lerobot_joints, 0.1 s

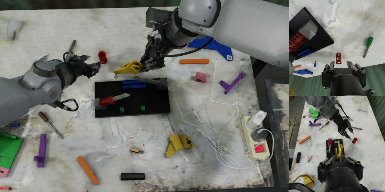R joints -126 -61 79 86 73 -23 -46, 510 -15 192, -3 45 -89, 100 -4 -5, 18. L joints 150 44 -84 -94 79 -8 14, 613 141 61, 61 -35 -71, 49 87 0, 47. Camera 119 -7 996, 35 -2 -94, -5 -100 0
{"right_j1.pos": -126.0, "right_j2.pos": -60.8, "right_j3.pos": 78.5, "right_j4.pos": 85.7, "right_j5.pos": 73.1, "right_j6.pos": -22.9, "right_j7.pos": -46.0, "right_grip.pos": 21, "left_j1.pos": 149.8, "left_j2.pos": 43.7, "left_j3.pos": -84.4, "left_j4.pos": -94.3, "left_j5.pos": 78.8, "left_j6.pos": -7.7, "left_j7.pos": 14.4, "left_grip.pos": 54}

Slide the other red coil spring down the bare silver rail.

{"right_j1.pos": -129.2, "right_j2.pos": -50.9, "right_j3.pos": 76.4, "right_j4.pos": 82.7, "right_j5.pos": 74.8, "right_j6.pos": -16.0, "right_j7.pos": -52.7, "right_grip.pos": 0, "left_j1.pos": 151.0, "left_j2.pos": 45.1, "left_j3.pos": -86.0, "left_j4.pos": -97.5, "left_j5.pos": 74.1, "left_j6.pos": -6.0, "left_j7.pos": 23.9, "left_grip.pos": 55}
